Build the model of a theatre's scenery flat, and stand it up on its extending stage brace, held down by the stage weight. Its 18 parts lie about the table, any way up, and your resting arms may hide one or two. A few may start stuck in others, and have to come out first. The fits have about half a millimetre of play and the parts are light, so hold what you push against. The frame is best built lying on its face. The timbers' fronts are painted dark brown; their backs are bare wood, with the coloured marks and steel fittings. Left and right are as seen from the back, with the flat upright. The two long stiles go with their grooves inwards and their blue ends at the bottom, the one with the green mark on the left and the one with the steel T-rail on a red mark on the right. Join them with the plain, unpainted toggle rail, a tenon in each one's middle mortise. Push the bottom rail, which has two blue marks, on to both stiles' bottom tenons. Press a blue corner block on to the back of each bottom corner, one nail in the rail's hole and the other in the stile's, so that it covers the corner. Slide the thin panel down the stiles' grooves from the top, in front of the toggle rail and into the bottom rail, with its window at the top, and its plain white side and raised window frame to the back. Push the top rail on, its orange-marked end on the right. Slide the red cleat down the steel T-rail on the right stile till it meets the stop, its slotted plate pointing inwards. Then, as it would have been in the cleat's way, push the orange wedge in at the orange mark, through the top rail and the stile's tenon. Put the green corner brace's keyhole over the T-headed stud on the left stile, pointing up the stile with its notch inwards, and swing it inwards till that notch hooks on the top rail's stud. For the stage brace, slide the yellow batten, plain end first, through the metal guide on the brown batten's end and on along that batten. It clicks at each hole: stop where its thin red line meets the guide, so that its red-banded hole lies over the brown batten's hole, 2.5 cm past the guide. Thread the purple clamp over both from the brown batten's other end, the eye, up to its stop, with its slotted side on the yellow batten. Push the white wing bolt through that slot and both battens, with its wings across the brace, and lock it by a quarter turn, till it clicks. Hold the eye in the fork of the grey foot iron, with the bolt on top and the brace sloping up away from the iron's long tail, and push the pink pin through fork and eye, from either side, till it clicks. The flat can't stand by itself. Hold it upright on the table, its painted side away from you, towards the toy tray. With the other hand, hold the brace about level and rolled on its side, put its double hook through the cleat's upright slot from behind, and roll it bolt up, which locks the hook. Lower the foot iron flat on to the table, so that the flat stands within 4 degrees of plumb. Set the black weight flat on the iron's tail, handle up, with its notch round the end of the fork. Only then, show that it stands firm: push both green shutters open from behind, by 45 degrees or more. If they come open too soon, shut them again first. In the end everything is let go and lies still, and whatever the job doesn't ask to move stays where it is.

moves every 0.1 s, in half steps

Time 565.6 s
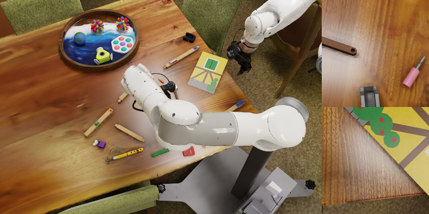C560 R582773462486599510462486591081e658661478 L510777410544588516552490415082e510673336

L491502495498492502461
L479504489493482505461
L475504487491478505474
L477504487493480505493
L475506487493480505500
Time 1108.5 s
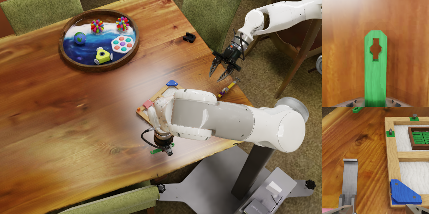C560 R557771444442554439427499569038e671696481 L500796371500600500537500407013e518653333

L502496498
L502494498
L502496498
hold
L502500496
L502500496
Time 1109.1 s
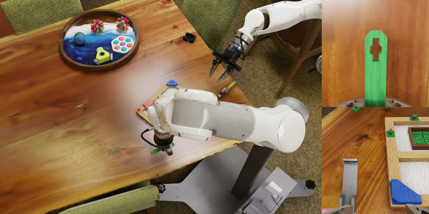C560 R557771444442554439427499569038e671696481 L500795371500600500537500407013e518653333

hold
hold
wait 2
R493504495e492500503
R469512486503500492500e467502508
R445528473508502483500e432500516
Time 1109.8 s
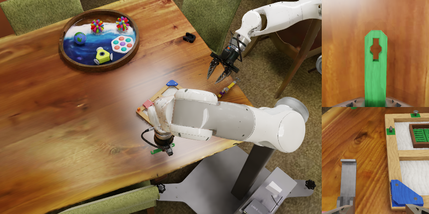C560 R553773442444557440428502569038e666696481 L500795371500600500537500407013e518653333

R426536463515502478500e405496517
R427546457521500474500e386490512
R435548456527498473500e379484503
R448548465531498474500e384480494
R459540473533496480500e397478486
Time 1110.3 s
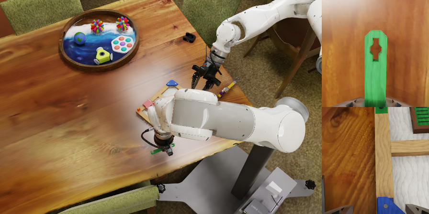C560 R537784432460580455428503569038e639693483 L500795371500600500537500407014e518653333

R472532484528496485500e419480484
R485520494519498490500e451488488
R494510503509500495500e481496494
R498504504
R498502504
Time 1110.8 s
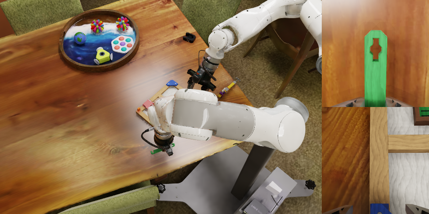C560 R534787430466587464427500568038e629691481 L500795371500600500537500407014e518653333

hold
hold
L494498513500496502490e498502504
L482490548501482506490e493510511
L477478590503466510490e487520521
L492468614503456506490e485526526
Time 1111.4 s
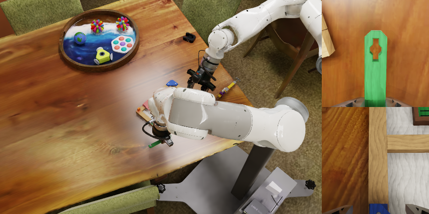C560 R534787431466587464427500568038e629691481 L498793379496600499550501413014e517655335

L518462615504454497490e485528526
L534464599505460493490e487526521
L531474564503474492490e492518513
L515488530502490496490e495508505
L499498508
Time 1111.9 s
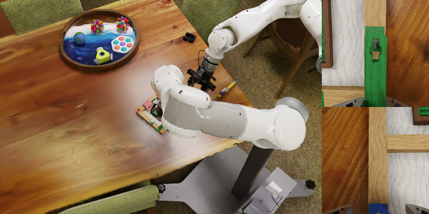C560 R534787431466587464427500568038e629691481 L503786397500600500573500432014e514659339

hold
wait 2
R498510498 L500506502
R497520496 L500512500
R498516496 L500508500
R498516498 L498504502
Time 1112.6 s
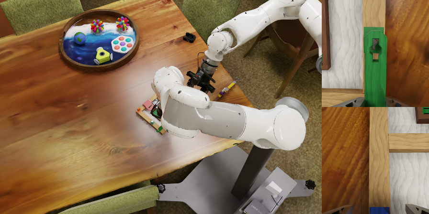C560 R533790430466587464427500568038e628692480 L503787397500600500573500432014e514660340

R494518497 L498504502
R498518498 L498504502
R498514498 L498506502
R498512498 L498506502
R498510498 L498506502
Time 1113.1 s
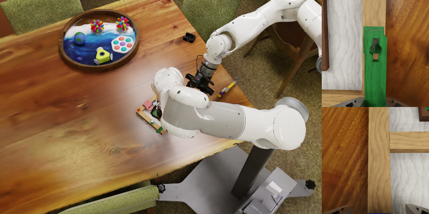C560 R532793429466587464427500568038e626694479 L503789397500600500573500432014e513661340

R498508500 L498506504
R498508500 L498506504
R500508500 L498506504
R500508500 L498508504
R498506500 L498508502
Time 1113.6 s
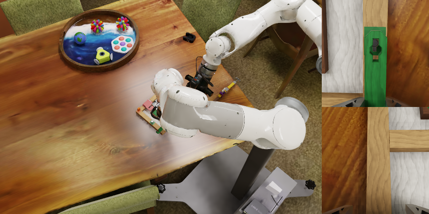C560 R532795428466587464427500568038e625695479 L503791397500600500573500432014e513662341

R498506498 L498506502
R498508500 L498506502
R498508500 L498506502
R498508500 L500506504
R498506498 L498506504
